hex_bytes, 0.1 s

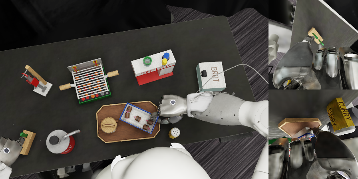R 91 1026 179, -43 87 -25, 85 29 -44, 0, tips -35 -97 192, -33 -102 193, -17 -80 100, 3 -81 94, 21 -87 83. L -467 959 60, -40 90 15, 24 -6 97, 33, tips -36 82 198, -35 124 199, -12 79 100, 8 81 93, 26 87 83. Camera 1070, 0 95 30, 100 0 0

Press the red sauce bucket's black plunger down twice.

81C81082A7F57F97E6FFF800800800800800800800800800800800800800800800800800800800800800A01800800800800800800800800800800800800800800800
